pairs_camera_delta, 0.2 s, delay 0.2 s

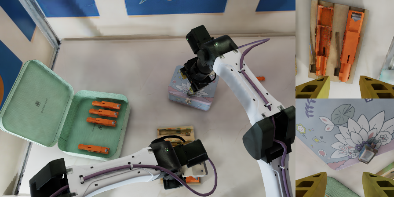R 147 -57 827, -19 31 93, 47 86 -19, 39. L 89 245 739, 21 44 87, 15 87 -48, 33. Camera 856, -10 -45 -89

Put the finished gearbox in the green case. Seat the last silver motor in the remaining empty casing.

R: position x=+6 y=+10 z=+14 rotation rx=-7.1 ry=+3.6 rz=+8.8 | L: position x=+23 y=+11 z=+8 rotation rx=+2.0 ry=+7.7 rz=+6.8
